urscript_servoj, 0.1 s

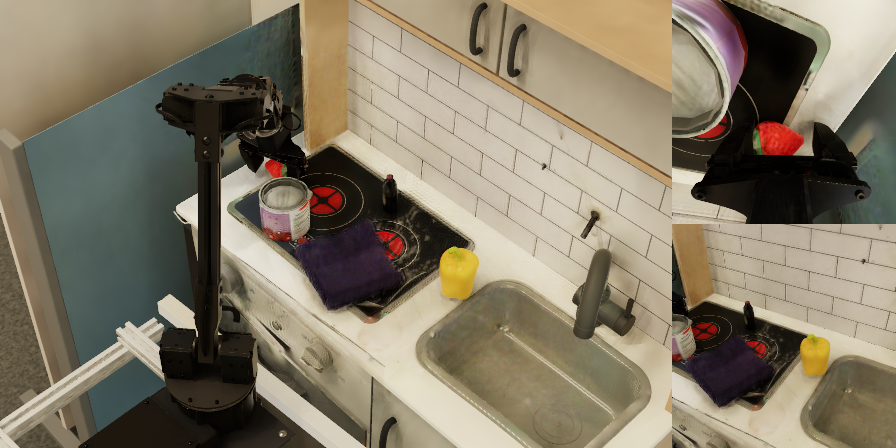R joints 40 25 8 -4 41 24, 311 241 89, 23 8 -97, -31 95 1, 51. Camera -429 -626 1103, 50 51 -70, 71 -70 0
servoj([0.6905, 0.4404, 0.1452, -0.0778, 0.7156, 0.4243])
rq_move(0)

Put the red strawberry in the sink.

servoj([0.6842, 0.4461, 0.1410, -0.0875, 0.7185, 0.4346])
